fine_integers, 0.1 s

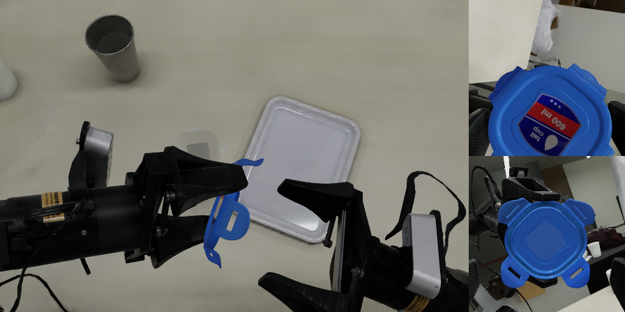R 125 -55 359, 29 91 29, 92 -19 -33, 99. L 147 14 378, 24 -90 -36, 29 -29 91, 87. Camera 46 -7 782, 35 1 -94, 3 -100 0
12465,-5499,35920,-12558,-6111,-12932,9893,14653,1413,37840,18863,4485,334,8730

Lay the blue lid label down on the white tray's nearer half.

12484,-5493,35926,-12550,-6133,-12931,9903,14656,1424,37828,18857,4496,326,7644
